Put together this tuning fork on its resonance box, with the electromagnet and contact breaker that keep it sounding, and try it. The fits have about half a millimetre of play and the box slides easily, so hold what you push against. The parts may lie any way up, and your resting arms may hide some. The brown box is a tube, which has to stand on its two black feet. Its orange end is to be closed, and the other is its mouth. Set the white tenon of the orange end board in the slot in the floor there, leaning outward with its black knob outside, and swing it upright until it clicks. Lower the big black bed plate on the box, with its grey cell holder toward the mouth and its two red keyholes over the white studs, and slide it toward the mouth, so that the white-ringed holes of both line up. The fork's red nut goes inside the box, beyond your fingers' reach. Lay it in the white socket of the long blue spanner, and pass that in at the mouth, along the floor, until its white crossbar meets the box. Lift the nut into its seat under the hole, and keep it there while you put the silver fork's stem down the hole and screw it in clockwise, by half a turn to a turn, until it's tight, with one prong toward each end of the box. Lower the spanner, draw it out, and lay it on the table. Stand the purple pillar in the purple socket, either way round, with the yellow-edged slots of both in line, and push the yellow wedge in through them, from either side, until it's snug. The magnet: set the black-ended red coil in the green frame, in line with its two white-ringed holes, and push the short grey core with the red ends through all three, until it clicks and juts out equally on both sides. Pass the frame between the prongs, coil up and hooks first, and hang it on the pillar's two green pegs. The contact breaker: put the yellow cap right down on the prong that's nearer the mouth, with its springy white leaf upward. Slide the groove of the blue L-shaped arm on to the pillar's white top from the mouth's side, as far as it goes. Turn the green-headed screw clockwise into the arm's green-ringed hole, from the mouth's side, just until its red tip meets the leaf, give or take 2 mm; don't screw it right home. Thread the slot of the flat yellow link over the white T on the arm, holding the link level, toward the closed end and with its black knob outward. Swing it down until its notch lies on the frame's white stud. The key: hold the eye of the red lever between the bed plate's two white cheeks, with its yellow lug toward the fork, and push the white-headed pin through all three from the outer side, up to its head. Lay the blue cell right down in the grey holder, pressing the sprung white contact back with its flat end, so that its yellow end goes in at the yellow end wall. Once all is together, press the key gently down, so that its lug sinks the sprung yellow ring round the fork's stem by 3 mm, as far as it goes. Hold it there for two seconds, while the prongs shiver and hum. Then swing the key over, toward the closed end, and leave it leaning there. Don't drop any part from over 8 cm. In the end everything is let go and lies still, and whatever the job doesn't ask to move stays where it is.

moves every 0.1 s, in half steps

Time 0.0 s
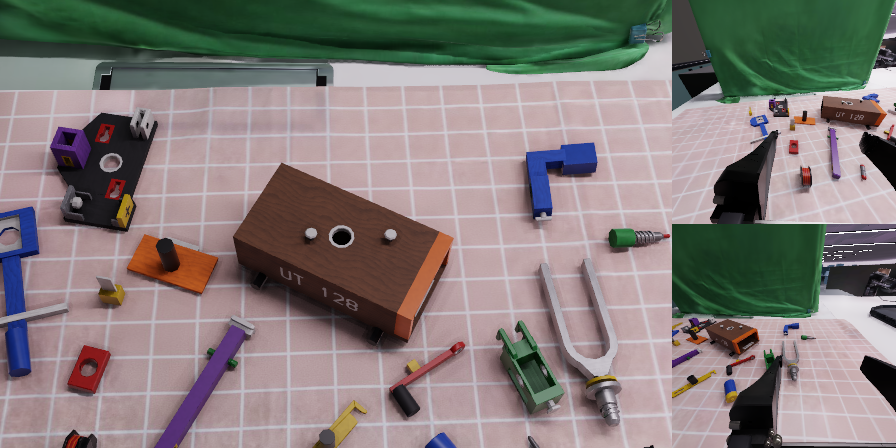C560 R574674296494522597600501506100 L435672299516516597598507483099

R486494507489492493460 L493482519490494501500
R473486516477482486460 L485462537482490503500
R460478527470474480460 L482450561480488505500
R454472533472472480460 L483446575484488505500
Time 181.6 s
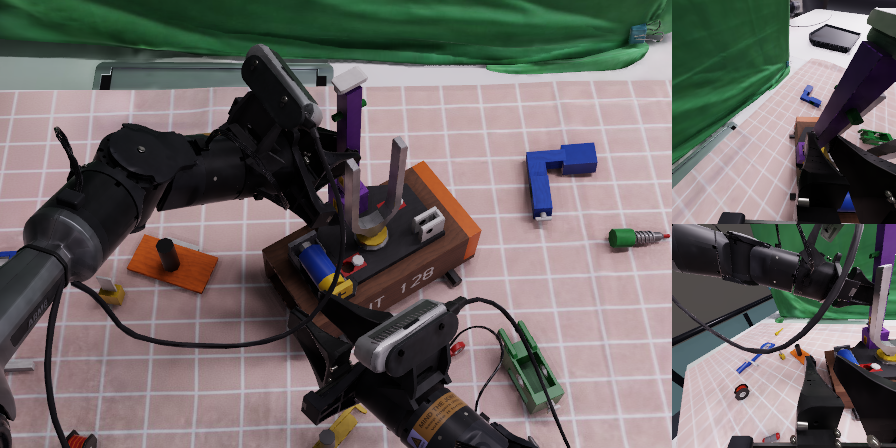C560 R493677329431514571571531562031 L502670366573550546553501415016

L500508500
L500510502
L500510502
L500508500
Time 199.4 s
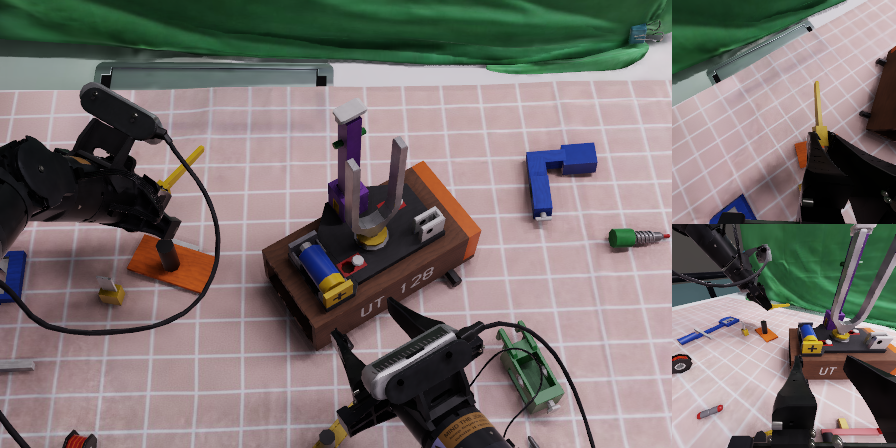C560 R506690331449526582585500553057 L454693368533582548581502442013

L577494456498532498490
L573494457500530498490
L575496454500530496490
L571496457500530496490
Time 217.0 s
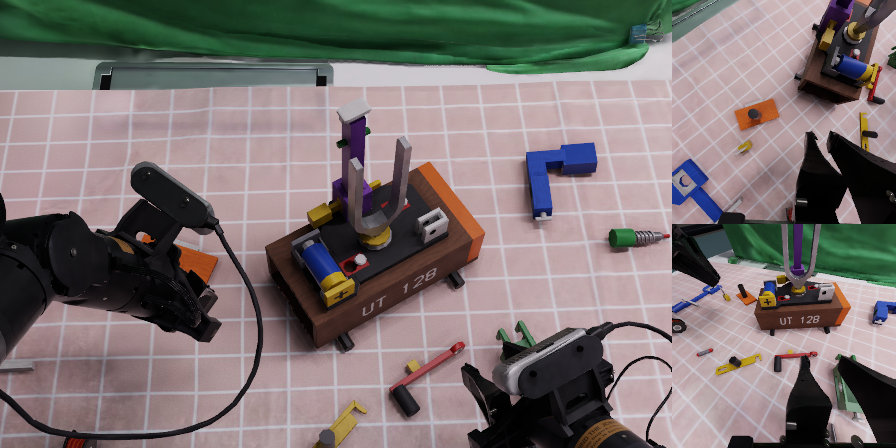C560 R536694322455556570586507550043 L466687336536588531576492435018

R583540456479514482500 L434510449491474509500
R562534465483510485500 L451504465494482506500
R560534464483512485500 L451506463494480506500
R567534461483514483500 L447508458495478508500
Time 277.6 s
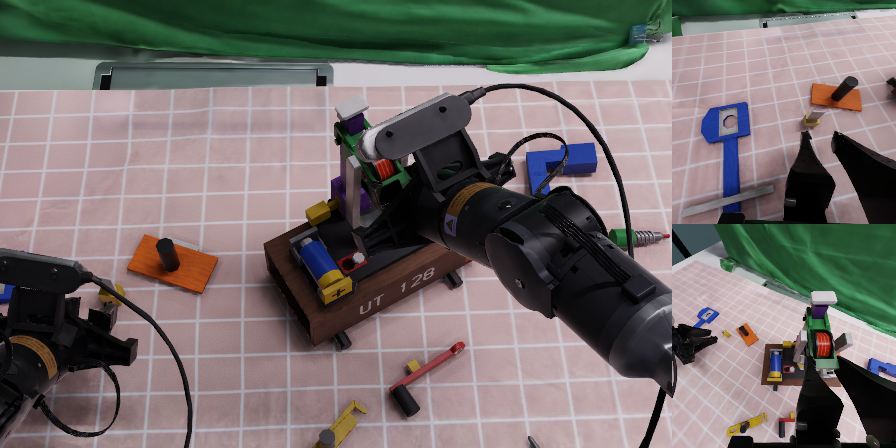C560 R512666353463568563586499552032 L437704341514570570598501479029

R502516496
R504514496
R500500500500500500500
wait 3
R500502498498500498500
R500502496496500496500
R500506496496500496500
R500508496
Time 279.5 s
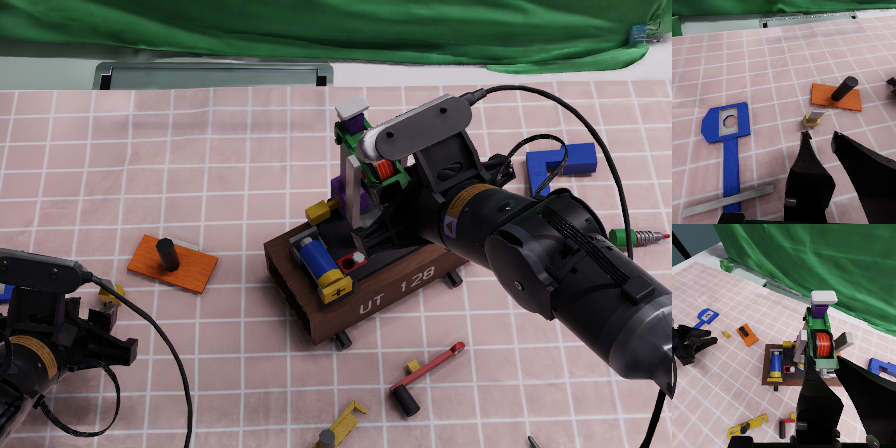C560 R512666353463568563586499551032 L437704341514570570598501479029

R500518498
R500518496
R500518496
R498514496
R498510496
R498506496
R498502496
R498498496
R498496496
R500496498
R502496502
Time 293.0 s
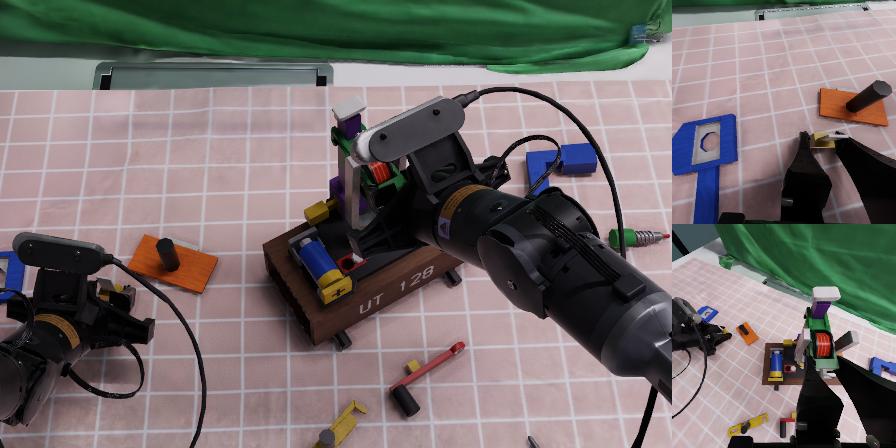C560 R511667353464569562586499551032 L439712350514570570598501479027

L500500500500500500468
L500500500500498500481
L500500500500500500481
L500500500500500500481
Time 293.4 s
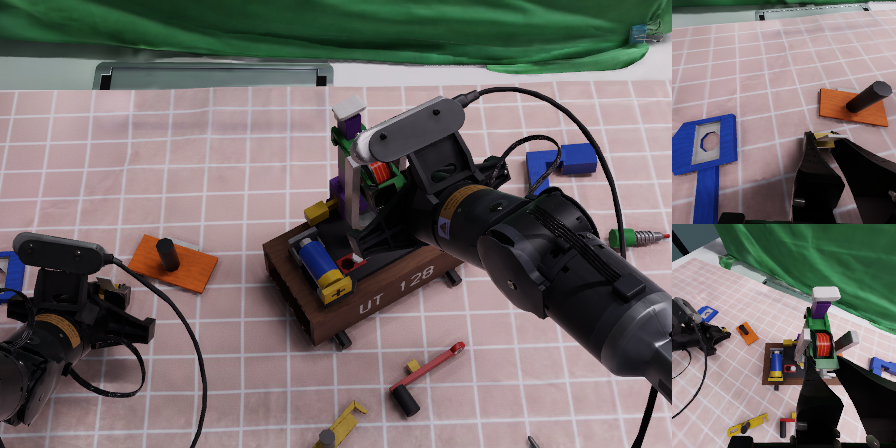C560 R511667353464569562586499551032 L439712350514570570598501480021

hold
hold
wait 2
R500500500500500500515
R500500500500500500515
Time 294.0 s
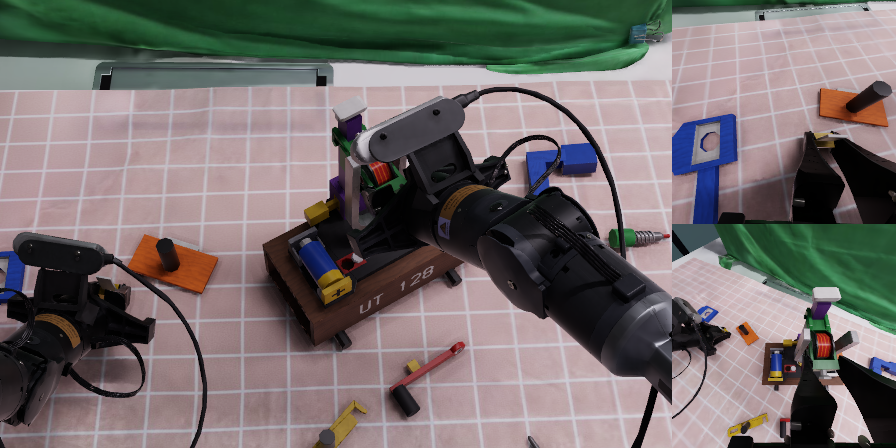C560 R511667353464569562586499551042 L439712350514570570598501480021

R500500500500500500508
hold
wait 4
R505492492 L500486500
R513484481 L498472498
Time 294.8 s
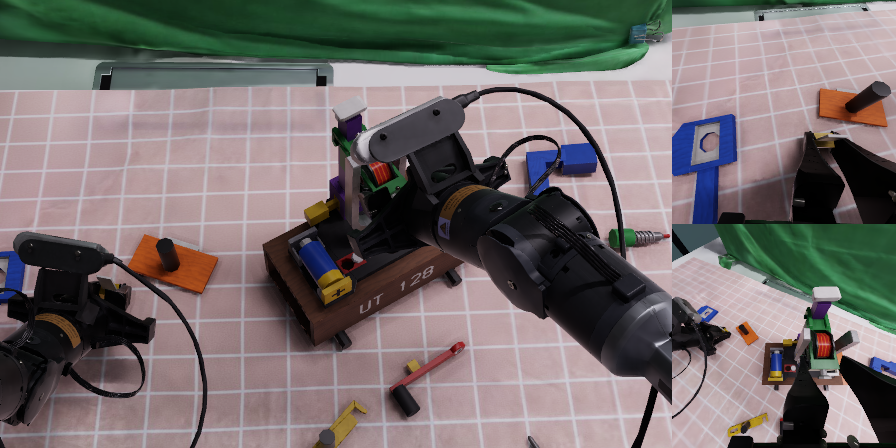C560 R511667353464570562586499551046 L439711350514570570598501479021

R518470471 L497446510500498504490
R523456464 L496428522503498510490
R518462473 L495444520501498510490
R531464484508500501500 L504448526499500512490
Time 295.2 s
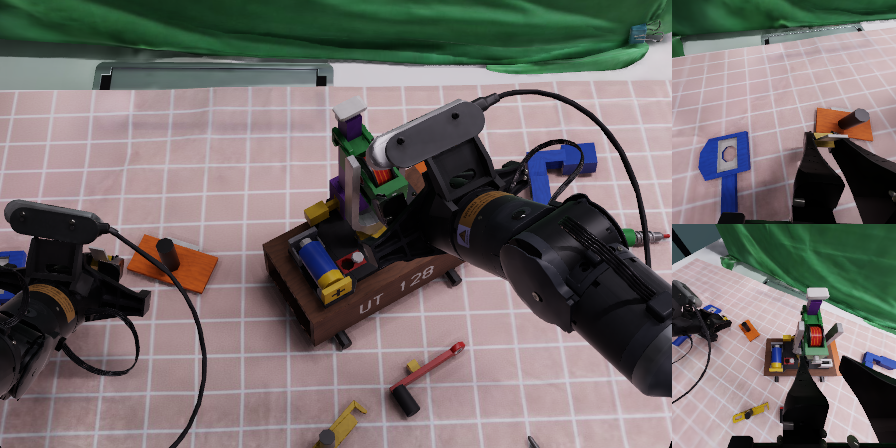C560 R514662349464570562586499551046 L439702354511569572598505480021

R547466491512502501500 L508446533497502516490
R560462494518502503500 L513434543499504518490
R546464501516502505500 L508450529499502514490
R545488515520504503500 L522454524497506510490
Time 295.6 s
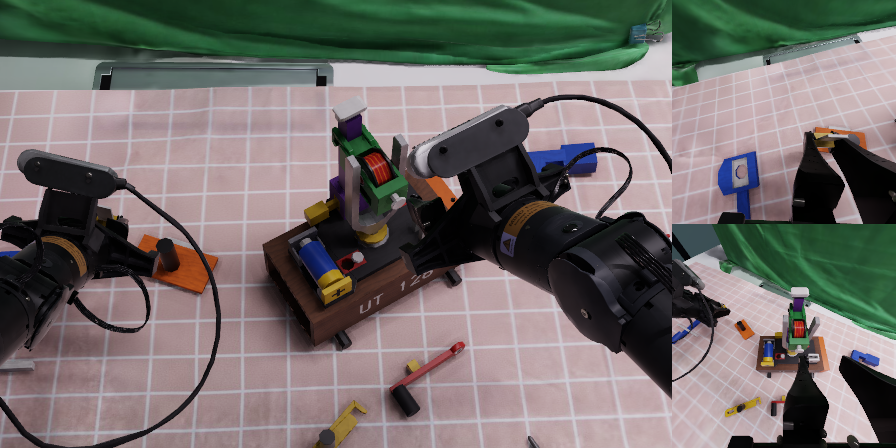C560 R521659347464566566586496551046 L441693361507569572597513478021

R548512527522506502500 L536454523493510509490
R559526534526508502500 L550446528490514507490
R542512527522506500500 L537464517492510505490
R540512525522508502500 L545472509490512503490
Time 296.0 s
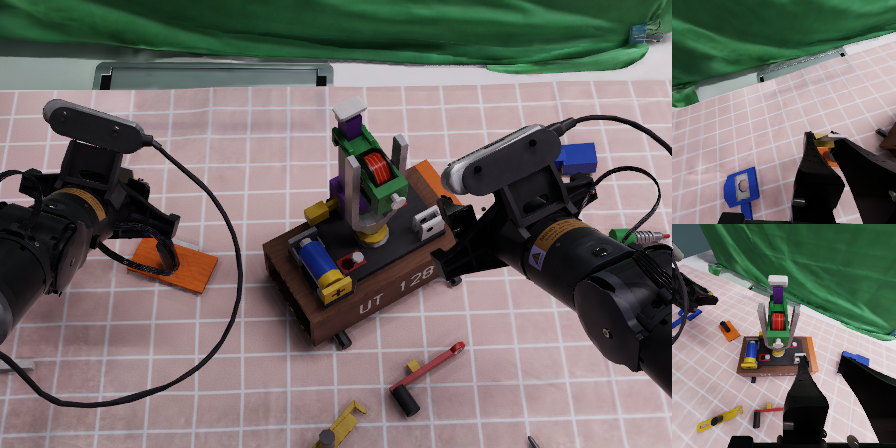C560 R529665351466560573588492547046 L448685366509571570595516472021

R542520527522508502500 L554472504488516501490
R552534530524510500500 L569462507488522499490
R540526525518508501500 L554472502492516499490
R540530521516508499500 L556472496492518497490
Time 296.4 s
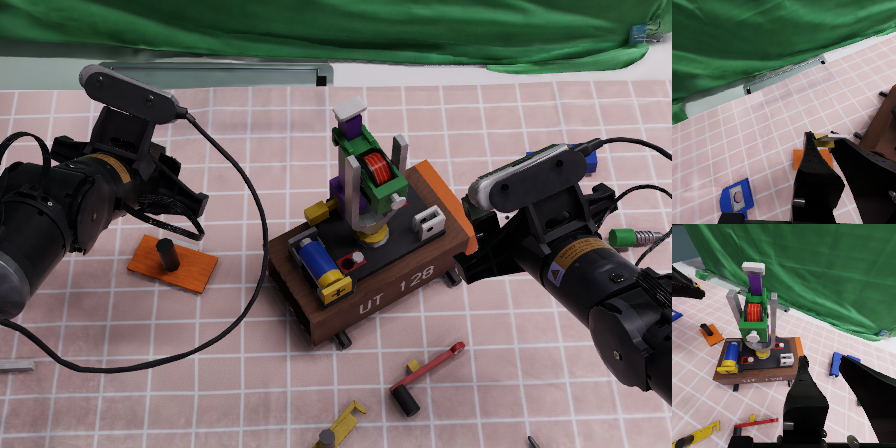C560 R535671354469553579590488542046 L457679369516573566591514462021

R543534519518510499500 L564470493490520497490
R552544520518514501500 L576462492490526495490
R539532515514512501500 L558472492492520497490
R539530513514512501500 L557474486494522494490
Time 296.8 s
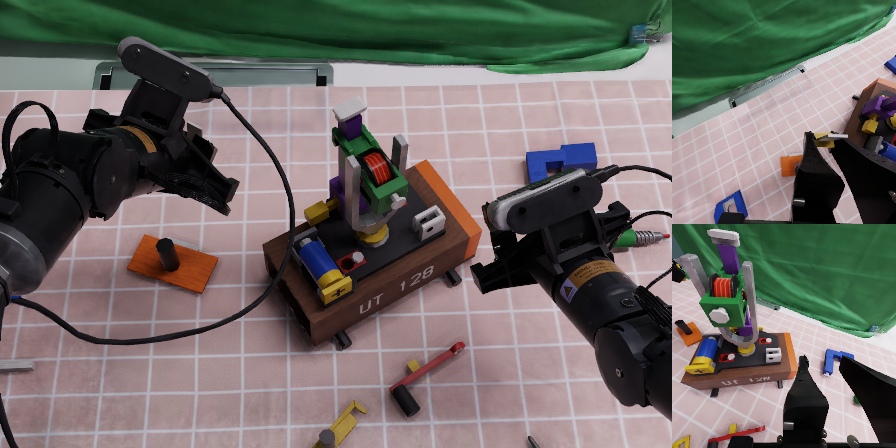C560 R541678356474547584592486537046 L466673369525574562587511452021

R543532511516514501500 L565470483494524494490
R553542510518516501500 L577462480494528494490
R541528507514512501500 L559470482494522494490
R540528505514514501500 L559470478494524494490
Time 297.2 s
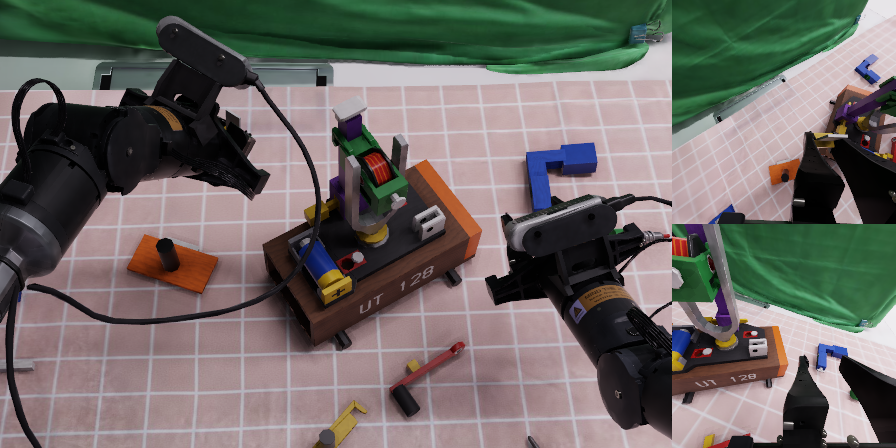C560 R547685357479541589594484530046 L476667368535574557580508441021

R542532505514516503500 L564468473494528494490
R550542504516518503500 L576462468496532494490
R551554506516520505500 L579458462495534492490
R547560511517520509500 L579456458495536492490
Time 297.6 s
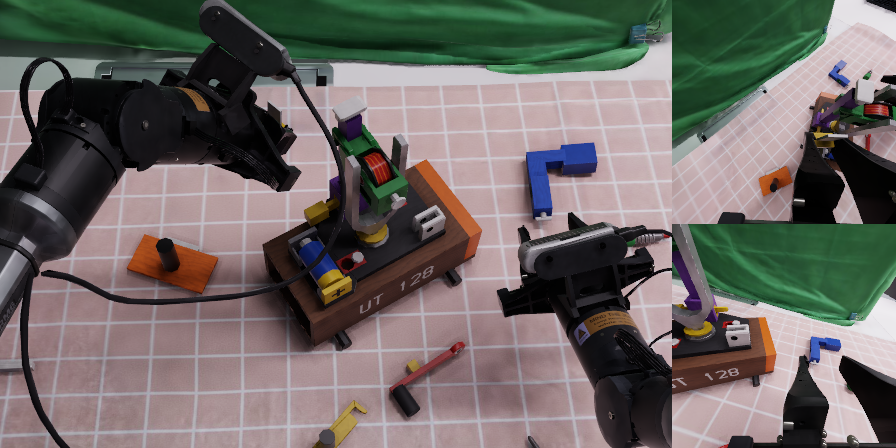C560 R553694358486535593596483521046 L487660365546573550570505429021

R539552511515520509500 L567464459495532492490
R529550518513516509500 L555472462498528494490
R520546525511512507500 L544482467498524496490
R514540529509508507500 L536486471498520496490
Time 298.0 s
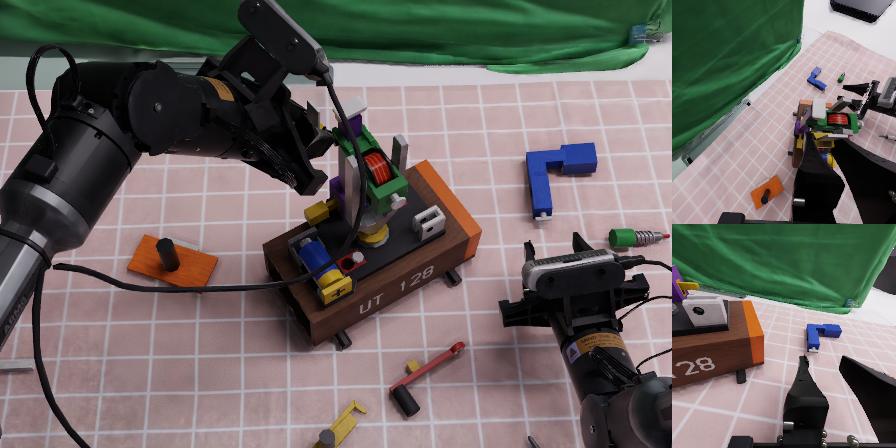C560 R556705360492532594598486513046 L495656361554572544560503420021

R512526531510508505500 L530488474498516496490
R510518527510506505500 L526490476498514496490
R509506519508504503500 L521494480498510498490
R509496513508504503500 L521494480498512498490
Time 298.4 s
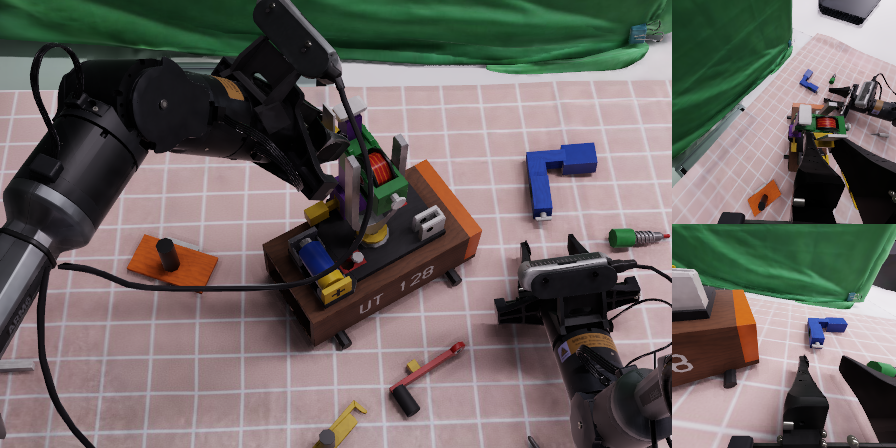C560 R557710362493531595599488511046 L499654359558571541556503417021

R509488511506504502500 L520496478498512498490
R507486510506504502500 L522494476498514496490
R507486508506502502500 L522494476498514496490
R507488508506502502500 L522494476498512496490
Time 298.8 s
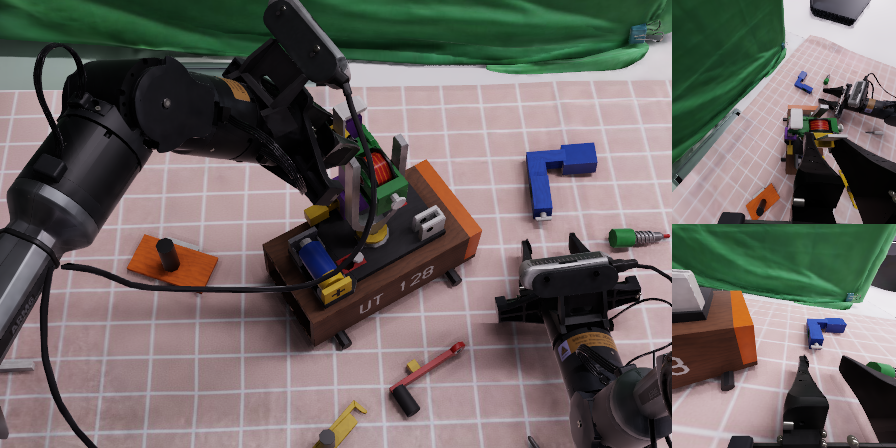C560 R557710363494530595599488510046 L501653358560570538552502414021

R505488508 L522494476498512498490
R502492506 L519496481498510498490
R502498502 L513496483498508498490
L509498485498506498490
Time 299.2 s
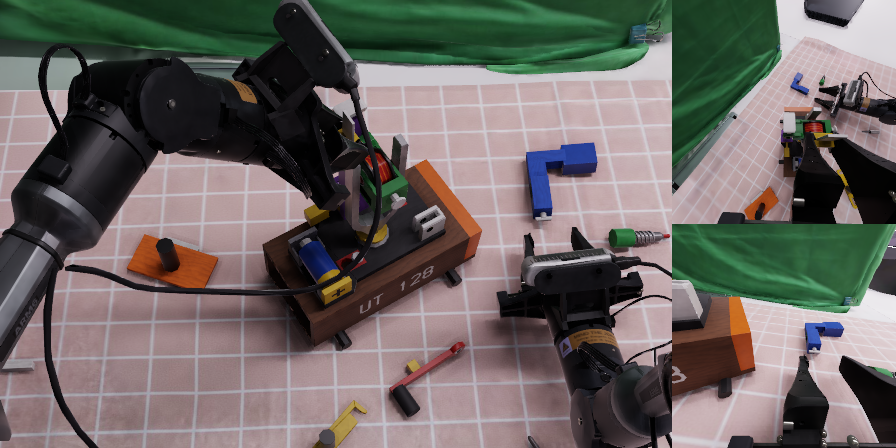C560 R558708364494527596599488510046 L503653356562569537549503413021

L507498487496506498490
L507500487496504498490
L507498487
L505498492
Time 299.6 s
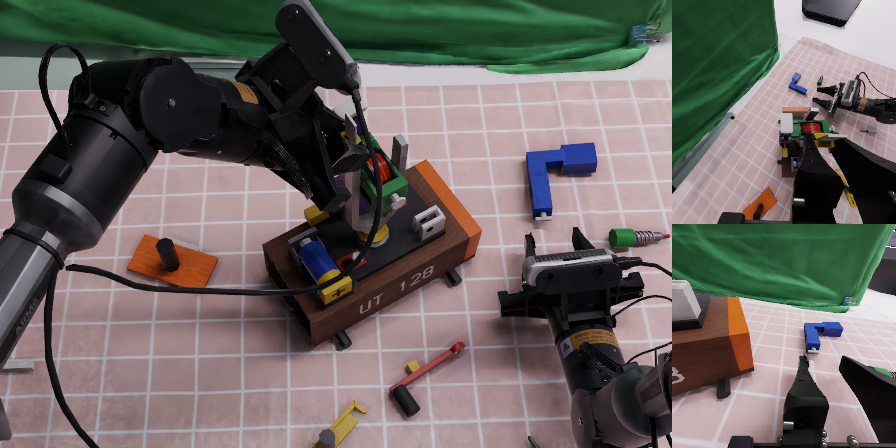C560 R558709364494527596599488509046 L503653356562570535548501412021

L504500494
L502498496
hold
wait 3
L500500502502502500508
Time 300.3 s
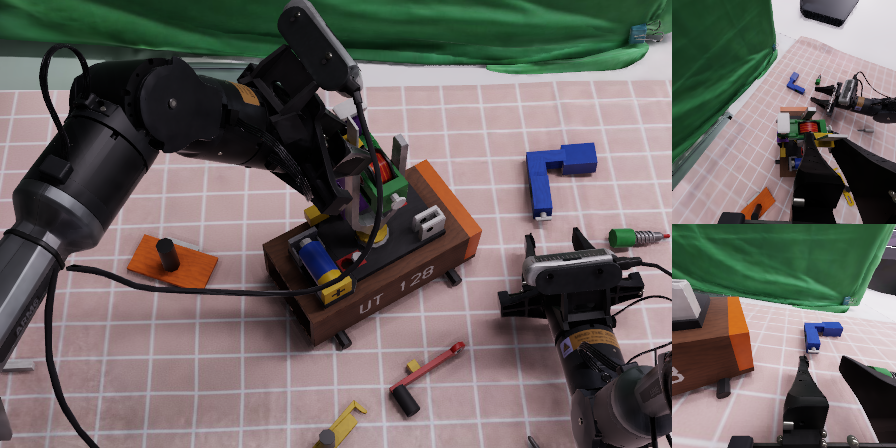C560 R558709364494527596599488509046 L504653355563570534548501412021

L498500506
L498506506
L496512506
L496518504
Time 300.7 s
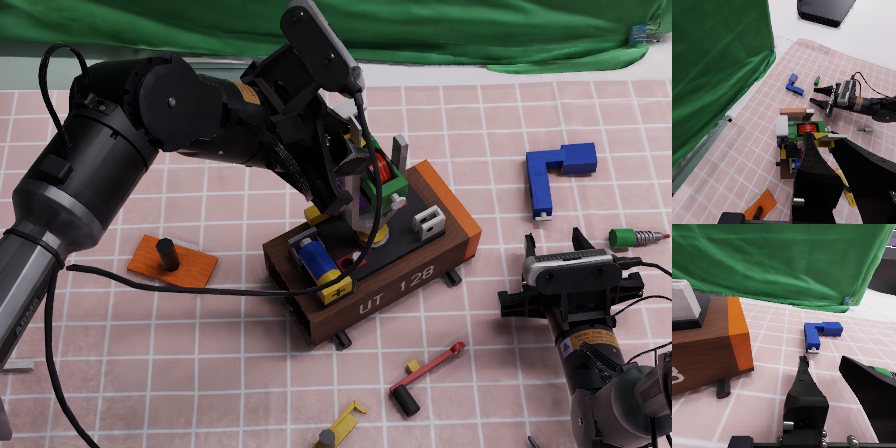C560 R558709364494527596599488509046 L504653355564569534546501411021

L496522506
L496520506
L497518508
L497514508
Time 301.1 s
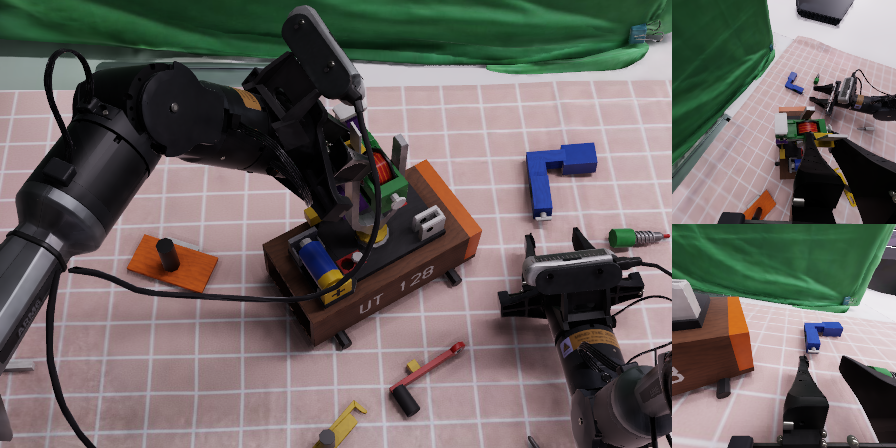C560 R558709364494527596599488509046 L504655355564569533545501411021

L497512508
L495510508
L494510506
L494510506
L496510506
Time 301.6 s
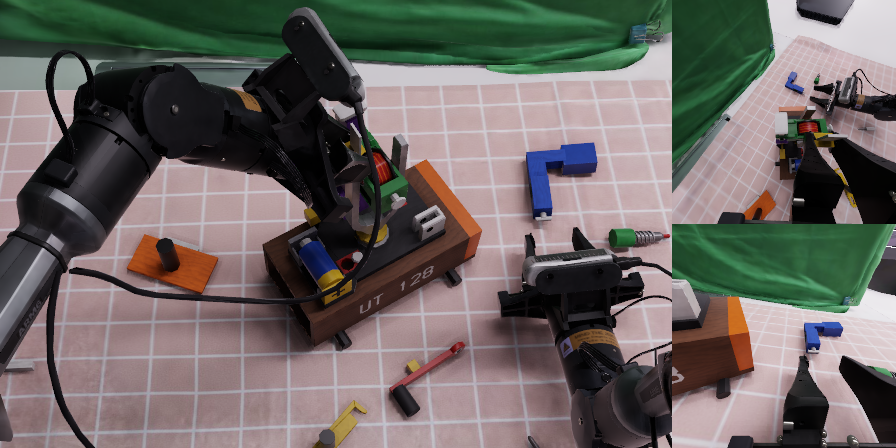C560 R558709364494527596599488509046 L504655355564569534546501411021

L496508506
L498506504
L498506502
L498504500
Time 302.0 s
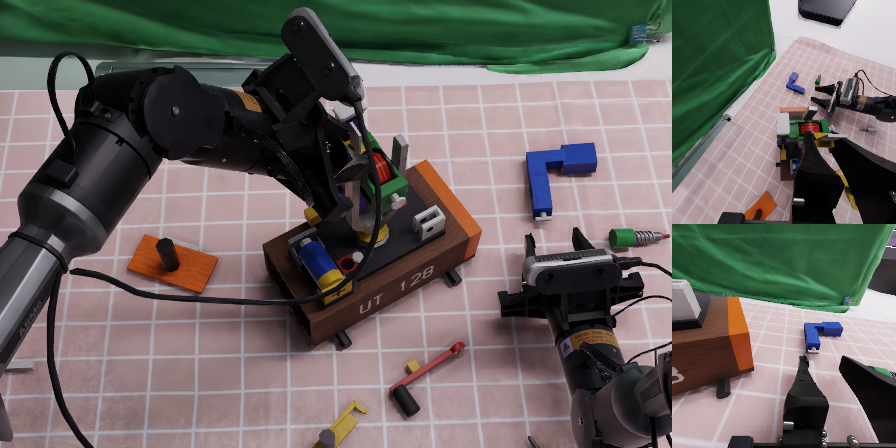C560 R558709364494527596599488509046 L504655355564569534546501411021

L498504500
L498504500
L496502500
L494498500
L494498500
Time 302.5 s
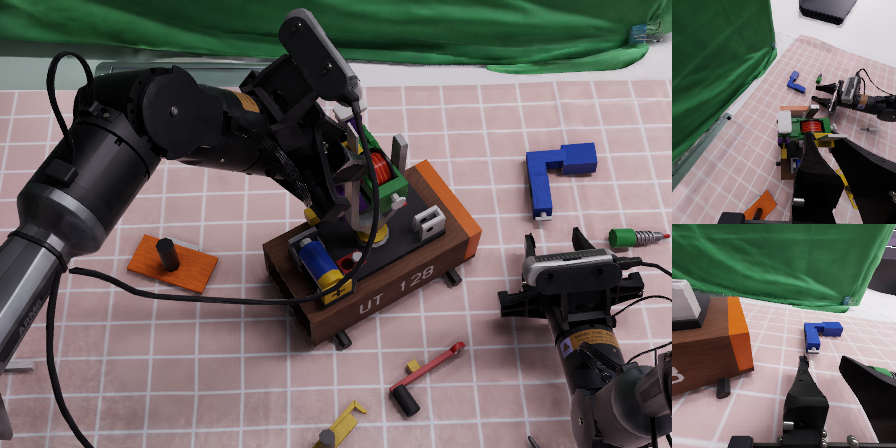C560 R558709364494527596599488509046 L504656355563569534547501412021

L494500500
L498502500
L500504498
L502504498
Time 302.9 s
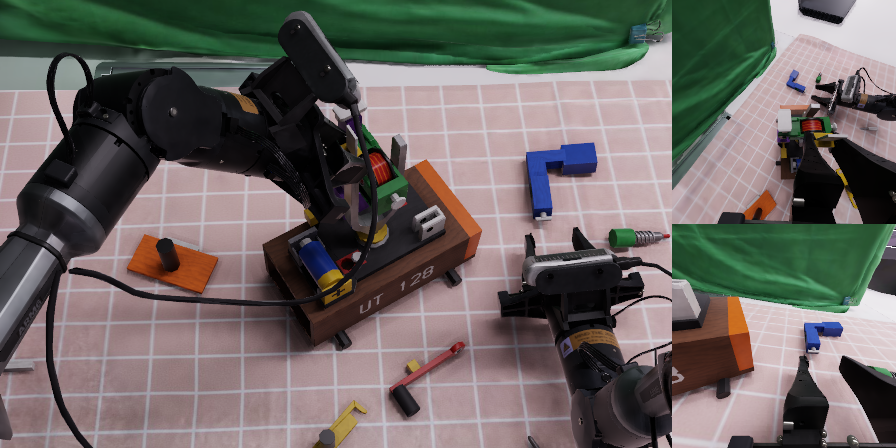C560 R558709364494527596599488509046 L503657355563570534546501411021

L502504498
L504500500
L502496500
L502496500
L502496500
L502496500
L502496500
L500496500
L500496502
L500496502
L500496500
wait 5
L500502500
L500508500
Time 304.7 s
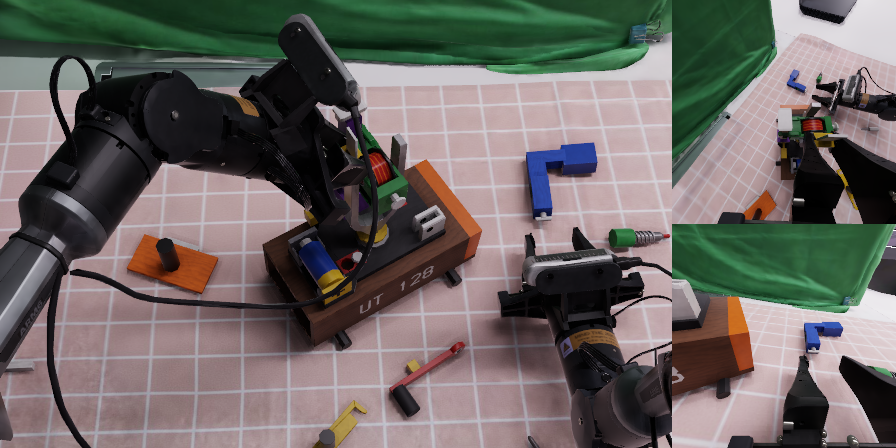C560 R558709364494527596599488509046 L503658355563569534547501412021

L500512500
L500514498
L502514498
L502512498
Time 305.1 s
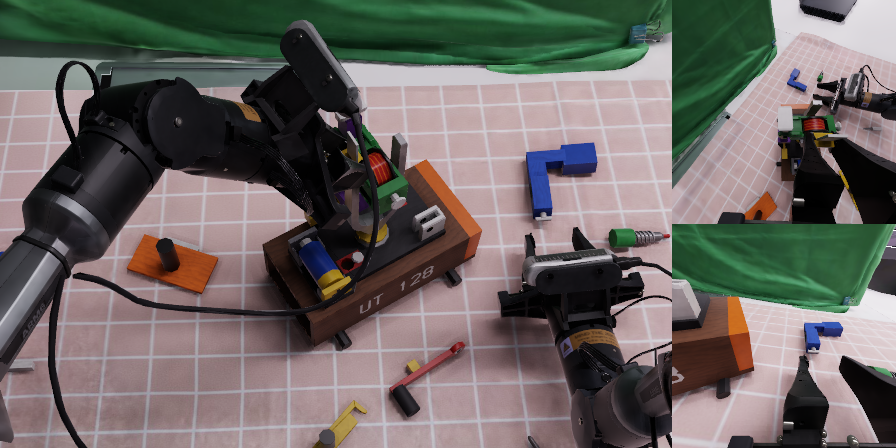C560 R558709364494527596599488509046 L504659356563569535547502412021

L500508498
L500508498
L500508498
L500508498
L500508496
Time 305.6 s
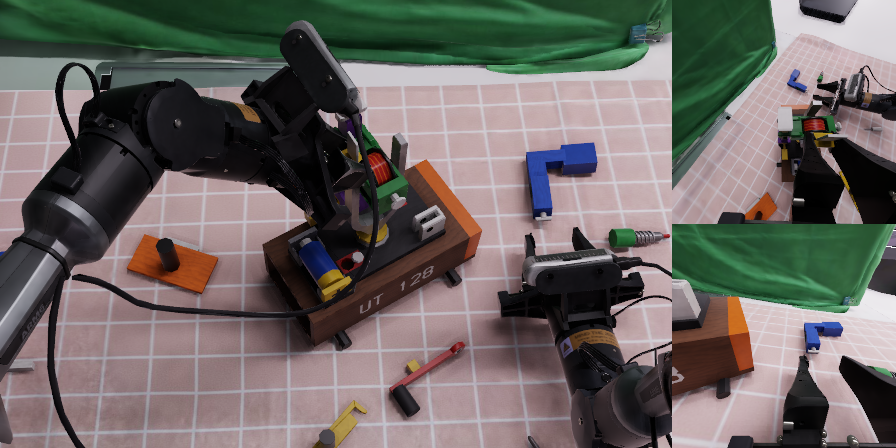C560 R558709364494527596599488509046 L504659356564569535547502412021

L500508496
L500508498
L500508498
L500508498
L500506498
L500506498
L500506498
L500506498
L500506498
L500506498
L500506498
L500506498
L500504498
L500504498
L500504500
L500504500
L500504500
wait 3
R499502512
R500504524
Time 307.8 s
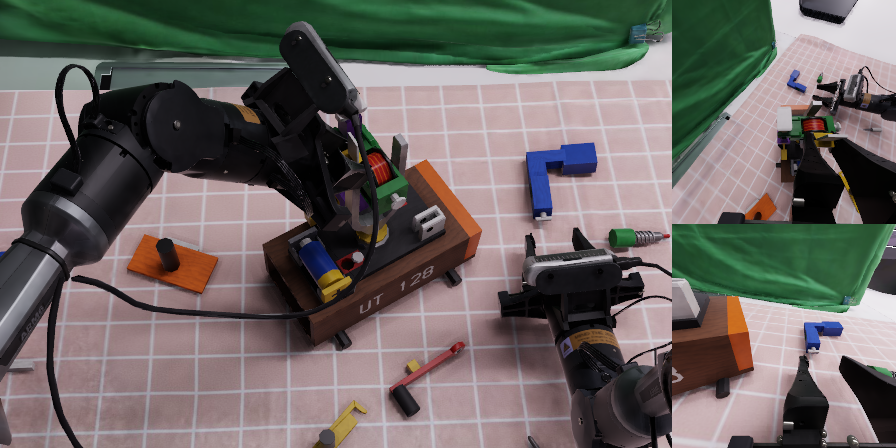C560 R558709364494527596599488509046 L504659355564569535547502412021

R498506534
R497508538
R496506526
R494506523
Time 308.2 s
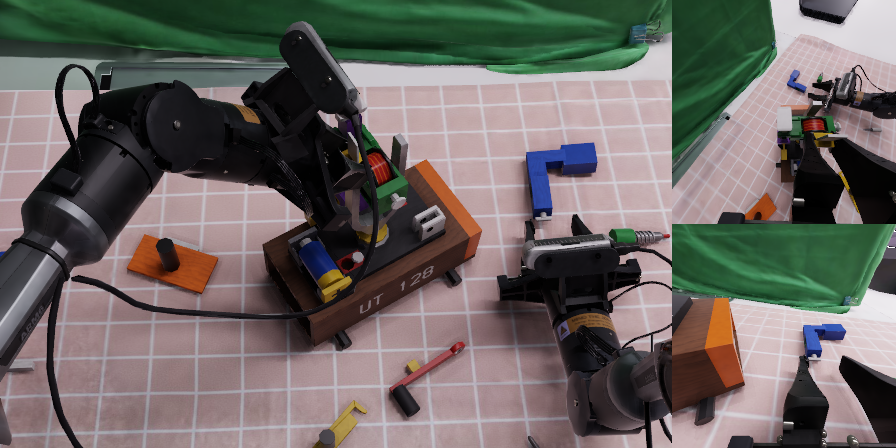C560 R559710369495527596599489508046 L504659355564569535547502412021

R494506523
R493504519
R493504519
R493504519
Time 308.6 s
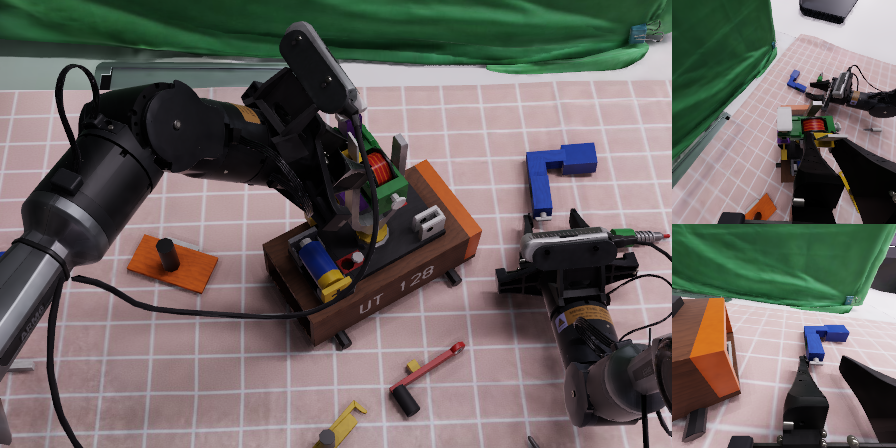C560 R558711371495527596599489508046 L504659355564569535547502412021

R491504519
R493504521
R493504521
R493504521
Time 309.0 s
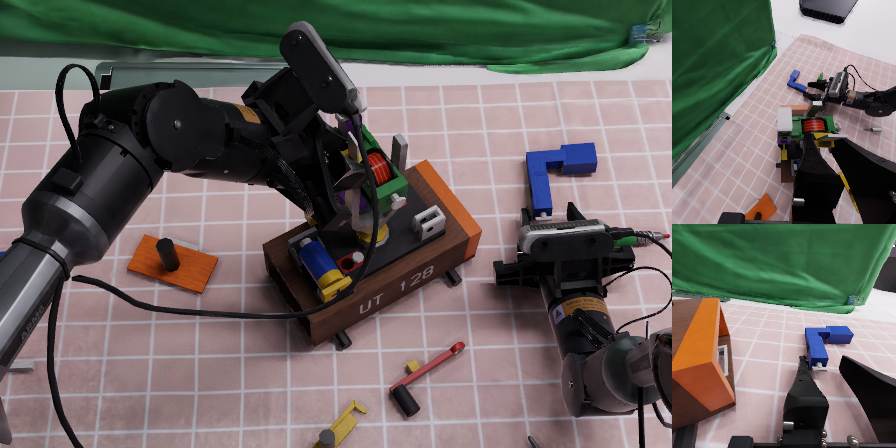C560 R558711374495527596599490508046 L504659356564569535547502412021

R493502515
R493502509
R494500506
R494500504
R494500504
R492500505
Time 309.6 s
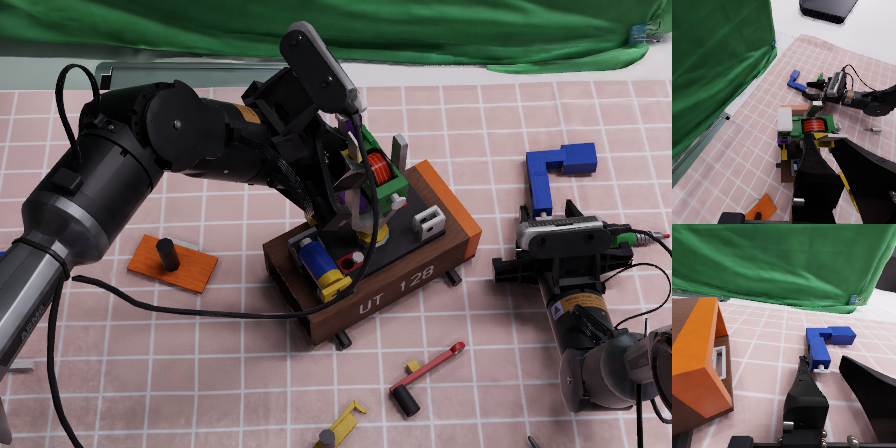C560 R558712375495527596599489508046 L504659356564569535547502412021

R494498504
R496500502
hold
hold
